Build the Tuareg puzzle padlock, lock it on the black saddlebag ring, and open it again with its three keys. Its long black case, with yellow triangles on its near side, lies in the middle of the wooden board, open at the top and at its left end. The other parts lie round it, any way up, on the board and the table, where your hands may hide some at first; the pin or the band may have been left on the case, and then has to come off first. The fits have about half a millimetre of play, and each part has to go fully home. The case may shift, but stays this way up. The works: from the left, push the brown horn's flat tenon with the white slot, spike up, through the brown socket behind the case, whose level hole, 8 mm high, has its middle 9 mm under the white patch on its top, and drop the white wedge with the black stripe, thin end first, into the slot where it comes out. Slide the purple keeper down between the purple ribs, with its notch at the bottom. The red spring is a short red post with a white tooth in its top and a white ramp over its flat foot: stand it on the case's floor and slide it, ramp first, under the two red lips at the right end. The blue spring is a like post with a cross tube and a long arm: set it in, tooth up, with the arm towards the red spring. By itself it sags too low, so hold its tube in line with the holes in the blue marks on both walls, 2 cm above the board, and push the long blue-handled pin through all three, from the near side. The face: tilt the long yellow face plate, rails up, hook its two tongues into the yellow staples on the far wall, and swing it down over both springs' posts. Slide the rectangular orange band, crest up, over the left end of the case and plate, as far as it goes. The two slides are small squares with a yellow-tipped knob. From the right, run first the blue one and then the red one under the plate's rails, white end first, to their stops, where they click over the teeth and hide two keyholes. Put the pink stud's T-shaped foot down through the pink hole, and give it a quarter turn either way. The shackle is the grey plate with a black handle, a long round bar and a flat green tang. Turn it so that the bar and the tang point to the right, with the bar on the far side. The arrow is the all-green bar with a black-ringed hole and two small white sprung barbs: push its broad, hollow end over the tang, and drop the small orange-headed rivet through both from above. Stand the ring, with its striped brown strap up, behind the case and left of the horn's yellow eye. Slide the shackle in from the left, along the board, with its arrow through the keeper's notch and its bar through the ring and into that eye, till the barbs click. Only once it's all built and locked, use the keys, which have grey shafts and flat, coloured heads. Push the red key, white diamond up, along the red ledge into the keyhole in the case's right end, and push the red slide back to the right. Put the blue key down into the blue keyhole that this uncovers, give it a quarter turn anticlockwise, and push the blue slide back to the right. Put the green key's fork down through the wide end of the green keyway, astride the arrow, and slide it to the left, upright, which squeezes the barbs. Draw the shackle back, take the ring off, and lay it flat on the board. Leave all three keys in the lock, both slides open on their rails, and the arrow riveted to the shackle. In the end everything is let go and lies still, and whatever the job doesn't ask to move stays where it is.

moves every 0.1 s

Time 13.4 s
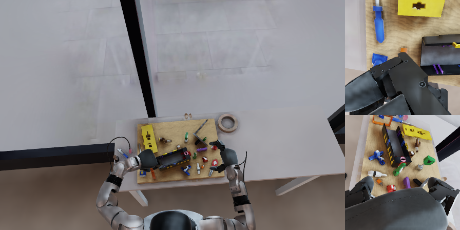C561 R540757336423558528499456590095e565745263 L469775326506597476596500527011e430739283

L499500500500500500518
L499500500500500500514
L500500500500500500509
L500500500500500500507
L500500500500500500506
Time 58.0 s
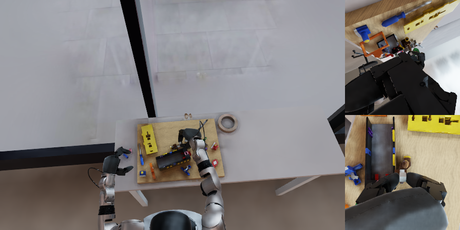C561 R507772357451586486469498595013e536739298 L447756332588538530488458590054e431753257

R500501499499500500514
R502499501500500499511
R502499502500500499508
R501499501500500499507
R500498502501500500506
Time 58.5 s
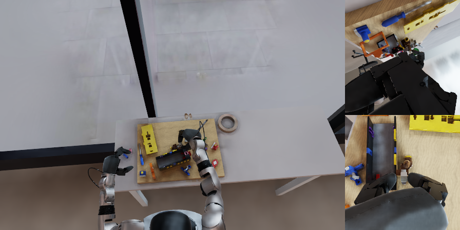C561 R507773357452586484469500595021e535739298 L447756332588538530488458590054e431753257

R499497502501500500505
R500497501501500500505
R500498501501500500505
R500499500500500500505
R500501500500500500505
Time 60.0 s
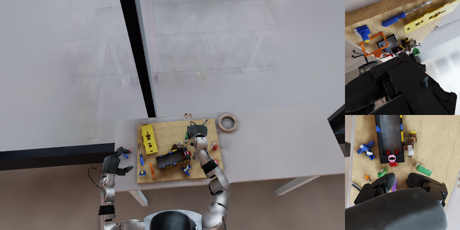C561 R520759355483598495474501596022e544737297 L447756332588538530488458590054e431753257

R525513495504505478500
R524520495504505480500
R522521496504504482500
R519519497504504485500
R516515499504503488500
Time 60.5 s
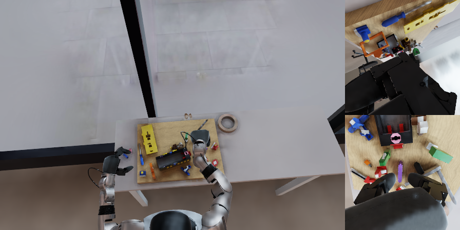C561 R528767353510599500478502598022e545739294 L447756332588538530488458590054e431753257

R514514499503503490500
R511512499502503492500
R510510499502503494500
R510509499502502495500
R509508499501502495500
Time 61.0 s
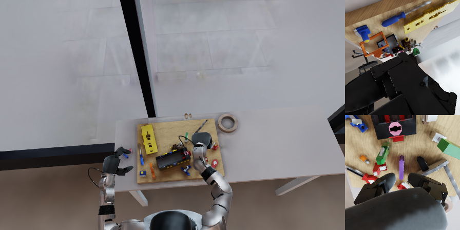C561 R531772353520598503480501598022e545741293 L447756332588538530488458590054e431753257

R508508499501502495500
R508508499501502495500
R507506499501502496500
R506504499500502498500
R504502499
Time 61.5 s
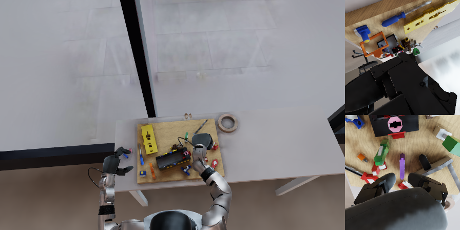C561 R533773353524597504481501598022e545742293 L447756332588538530488458590054e431753257

R504502499
R504502499
R503502499
R503501500
R502500500
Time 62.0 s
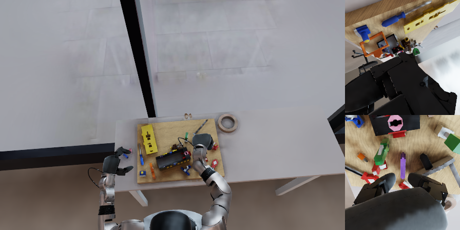C561 R533774353525597503482501598022e545742293 L447756332588538530488458590054e431753257

hold
hold
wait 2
R498507499
R496513498
R497512498
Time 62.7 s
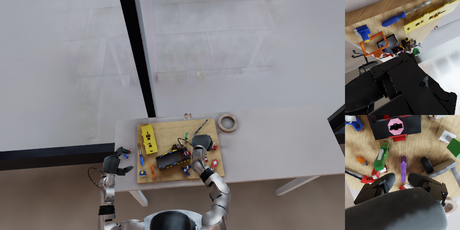C561 R533777352524597503483501598022e544743292 L447756332588538530488458590054e431753257

R501511499
R502510500
R502511500
R500508500
R500507500
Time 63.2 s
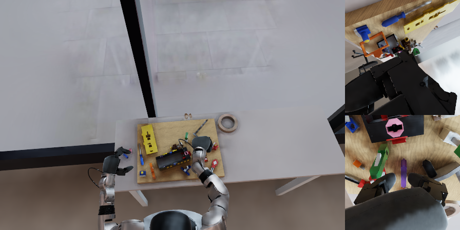C561 R533780352525597504483501599022e542745292 L447756332588538530488458590054e431753257

R500508500
R500509500
R501508499500499500488
R500506499500499500488
R500504499500499500481
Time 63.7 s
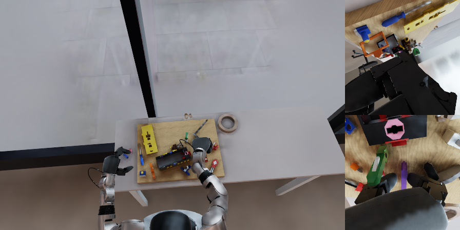C561 R533783352525597504482500598014e541745291 L447756332588538530488458590054e431753257

R500502500499500500484
R499501500499500500494
R499501499499500500494
R499501499499500500494
hold
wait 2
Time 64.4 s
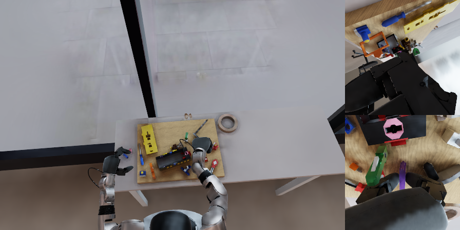C561 R533783352525597504483500599010e541745291 L447756332588538530488458590054e431753257

R499488499
R499476499
R498478501
R497486503503499500494
R499494503
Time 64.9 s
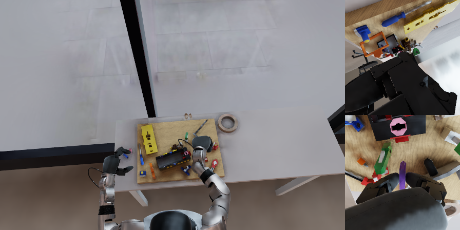C561 R533778351525597502483503598010e544744292 L447756332588538530488458590054e431753257

R501495503
R501495503
R501495503
R501496503
R500497502
R501498502
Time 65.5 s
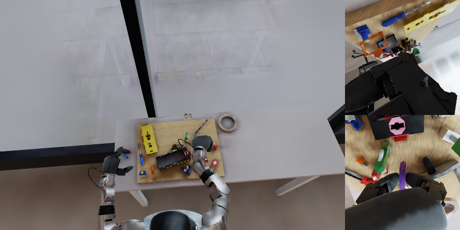C561 R533777352525597503483501598010e544744292 L447756332588538530488458590054e431753257

hold
hold
hold
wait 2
R490482497499492501494
R479464495499484502494
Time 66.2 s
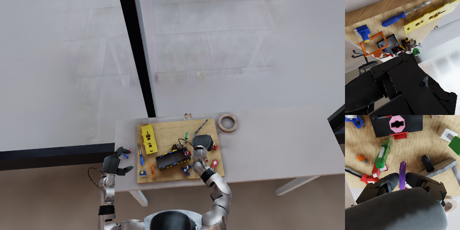C561 R533773352525597505479501598010e545743292 L447756332588538530488458590054e431753257

R469461493499478503494
R464470491498476503494
R465481490497477503494
R467485491497477503494
R468489491497477503494
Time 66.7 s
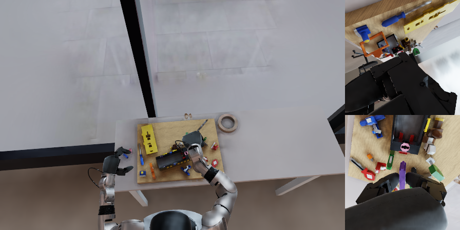C561 R519761349519598511447501585010e549738294 L447756332588538530488458590054e431753257

R469490492498477503494
R469491492498477504494
R469491492498478504494
R469492492498478504494
R469492493498478504494
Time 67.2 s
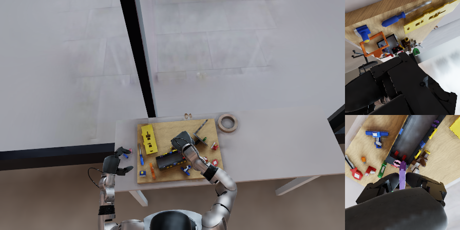C561 R506757346511598515422500562010e549735296 L447756332588538530488458590054e431753257

R469494493498477504494
R470496492497477504494
R469499491497477503494
R469500491497477503494
R470505492497478503494
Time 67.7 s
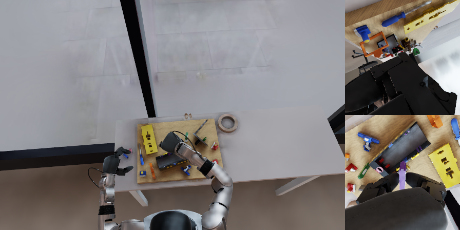C561 R493755344502599516405497532010e544732299 L447756332588538530488458590054e431753257

R473509492496480503494
R481508494497486503494
R487510495497490502494
R489511496498492502494
R489511496498493502494
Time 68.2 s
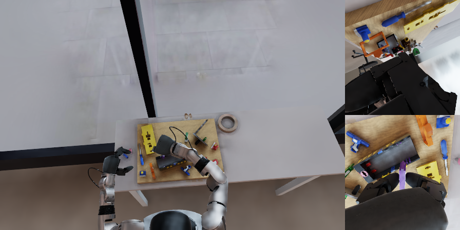C561 R486759341497599513401495513010e539731301 L447756332588538530488458590054e431753257

R491510498499494502494
R492508498499495501494
R493507498499495501494
R494506498498496501494
R494506498498496502494
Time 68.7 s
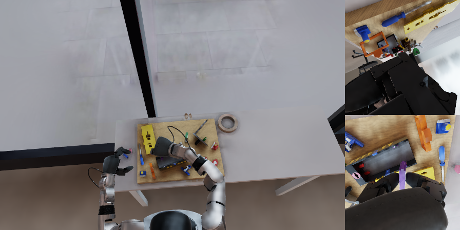C561 R483763341496599513400495506010e537731302 L447756332588538530488458590054e431753257

R494505498499497502494
R495503498
R497501498
R498500498
R497500498
R498500498
R498500498
R498500498
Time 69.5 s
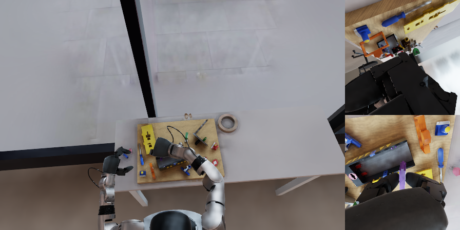C561 R482764341495599513400494503010e536731302 L447756332588538530488458590054e431753257

R498499498
hold
hold
hold
hold
R501503498502493498494
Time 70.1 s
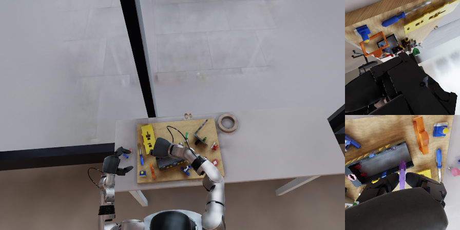C561 R482764340493599512400493502010e536731302 L447756332588538530488458590054e431753257

R501505496505487496494
R503507496508483494494
R504508495508482493494
R505508496508482493494
R505509496508482493494
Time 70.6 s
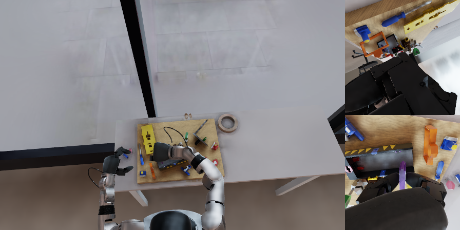C561 R482766338496598521403501477010e535729303 L447756332588538530488458590054e431753257

R504507498506488495494
R503507499504493497494
R502507500502496498494
R501508501502497498494
R502509501502497498494
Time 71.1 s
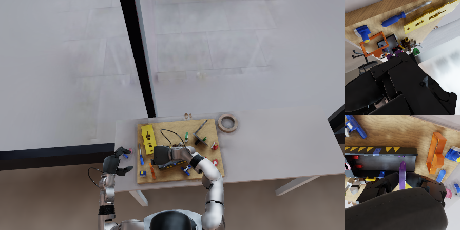C561 R483770337497597525406505467010e534728303 L447756332588538530488458590054e431753257

R502508501502497499494
R503506501
R502503501
R502502501
R502502502
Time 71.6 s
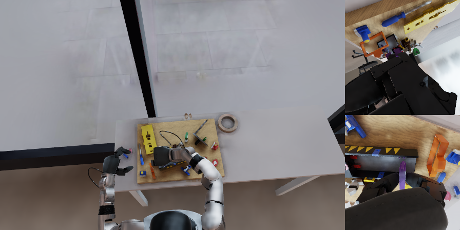C561 R483771337496597526406506465010e533729303 L447756332588538530488458590054e431753257

R502501502
R502501501
hold
hold
R502503501
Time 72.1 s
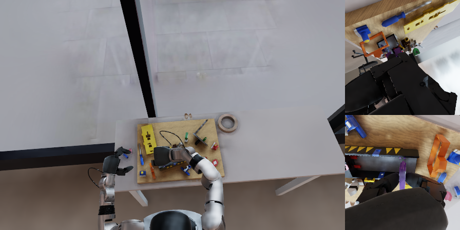C561 R483772337497596526406506465010e533729303 L447756332588538530488458590054e431753257

R502506501
R502508501500501499494
R501507500
R500504500
hold
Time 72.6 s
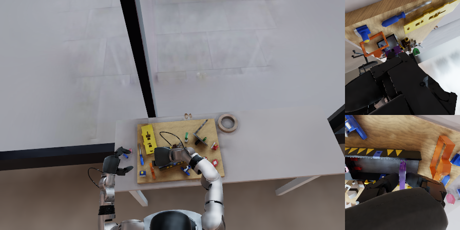C561 R484774337498596526406507466010e533729303 L447756332588538530488458590054e431753257

hold
hold
hold
R500501499
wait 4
R500501500
R500503500
R500503500
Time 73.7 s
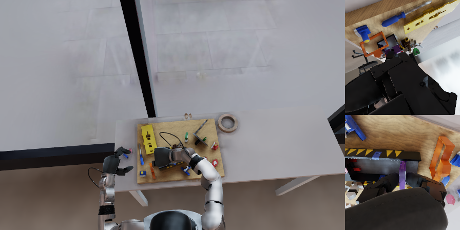C561 R484774337498596526406507466010e533730303 L447756332588538530488458590054e431753257

R500502500
hold
hold
R499503499
R499504499
R500504500
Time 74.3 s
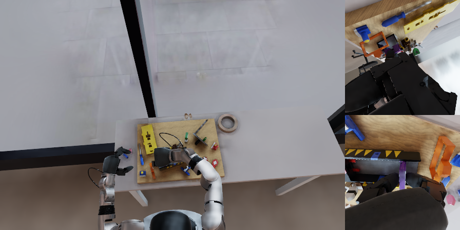C561 R483775337498596527406507466010e532730302 L447756332588538530488458590054e431753257

R500502499
hold
hold
R500503499500499500494
R500505499
R500507499
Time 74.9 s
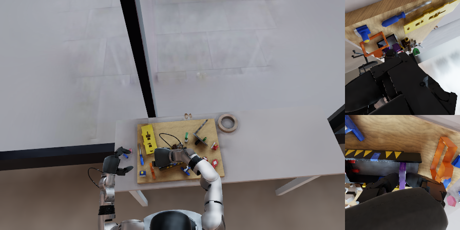C561 R483776337498596527406507466010e532730302 L447756332588538530488458590055e431753257

R500508499
R500506499
R500504499
R500502499
hold
